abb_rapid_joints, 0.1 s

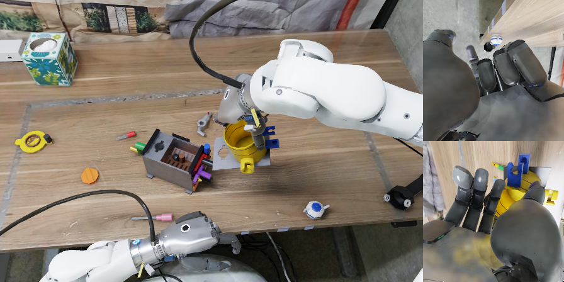R joints 9 -64 -60 -143 -28 -3 78, 431 -116 277, -16 -11 -98, 79 58 -19, 73, tips -64 121 240, -62 214 239, -92 134 186, -105 129 163, -107 127 139. L joints 64 39 35 -99 53 -46 13, 236 -73 65, -7 -63 -77, 70 -58 41, 22, tips -70 145 218, -69 178 218, -36 153 135, -15 153 131, 1 157 123. Camera 23 -17 876, 55 -3 -84, -5 -100 0
T_ROB_R: MoveAbsJ [9.2,-64.0,-60.0,-143.3,-28.0,-3.0,78.3], vmax, fine, tool0;
T_ROB_R: g_MoveTo 72.9;
T_ROB_R: Set_thumb [-64.2,121.2,239.9];
T_ROB_R: Set_index [-62.2,214.3,238.6];
T_ROB_R: Set_middle [-91.8,134.0,185.8];
T_ROB_R: Set_ring [-105.1,129.3,162.5];
T_ROB_R: Set_little [-107.3,127.3,138.9];
T_ROB_L: MoveAbsJ [63.8,38.9,35.3,-99.0,52.5,-45.8,13.4], vmax, fine, tool0;
T_ROB_L: g_MoveTo 21.8;
T_ROB_L: Set_thumb [-69.8,144.9,218.1];
T_ROB_L: Set_index [-68.6,177.7,218.4];
T_ROB_L: Set_middle [-35.6,153.0,135.1];
T_ROB_L: Set_ring [-15.1,153.5,130.7];
T_ROB_L: Set_little [1.2,157.3,123.1];

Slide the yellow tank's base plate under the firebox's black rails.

T_ROB_R: MoveAbsJ [18.2,-59.4,-71.4,-146.5,-30.7,-16.3,78.3], vmax, fine, tool0;
T_ROB_R: g_MoveTo 29.3;
T_ROB_R: Set_ring [-105.0,129.3,162.4];
T_ROB_L: g_MoveTo 23.2;
T_ROB_L: Set_thumb [-69.9,145.1,218.0];
T_ROB_L: Set_index [-68.4,177.2,218.3];
T_ROB_L: Set_middle [-35.6,153.1,134.9];
T_ROB_L: Set_little [1.2,157.2,123.2];
